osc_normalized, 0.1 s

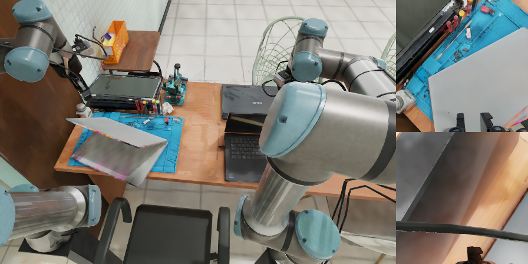R 481 -382 203, 0 0 -100, 82 57 0, 0. L 369 324 298, 14 -1 -99, -69 -71 -9, 20. Camera -219 -116 887, 61 6 -79, 9 -100 0

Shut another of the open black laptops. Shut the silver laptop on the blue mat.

[-0.099, -0.005, -0.046, 0.007, 0.003, -0.043, 1.00, -0.034, -0.007, -0.130, 0.002, 0.019, -0.130, 1.00]
